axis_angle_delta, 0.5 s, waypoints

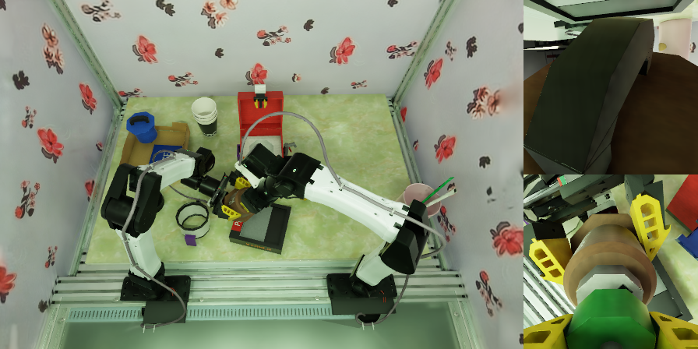R 200 6 219, 19 39 -90, 72 -68 -14, 44. L 217 40 152, -39 -90 -19, 91 -41 3, 78. Camera -158 -15 985, 49 0 -87, -1 -100 -1

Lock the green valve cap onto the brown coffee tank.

right position: 0.4 0.7 -0.9; rotation: 0.65 0.06 -0.76 0.9; gripper: 0.0
left position: 0.0 0.0 0.0; rotation: 0.08 -0.96 -0.28 0.1; gripper: 3.6
